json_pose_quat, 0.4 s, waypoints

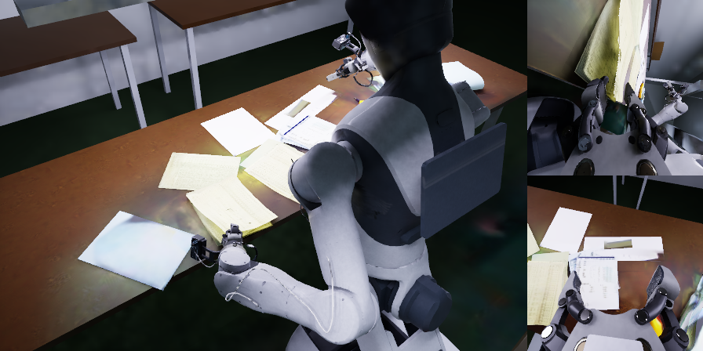R 563 -335 242, 78 23 -58, 28 -96 1, 121. L 251 332 51, 79 -45 -42, 29 -32 90, 26. Camera -458 706 1016, 61 -42 -68, -57 -82 0
{"right": {"position": [0.563, -0.335, 0.242], "rotation": [0.063, -0.879, -0.128, -0.454], "gripper": 0.121}, "left": {"position": [0.251, 0.332, 0.051], "rotation": [0.447, 0.755, 0.373, 0.304], "gripper": 0.026}}

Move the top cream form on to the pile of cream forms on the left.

{"left": {"position": [0.241, 0.336, 0.053], "rotation": [0.340, 0.819, 0.398, 0.234], "gripper": 0.044}}
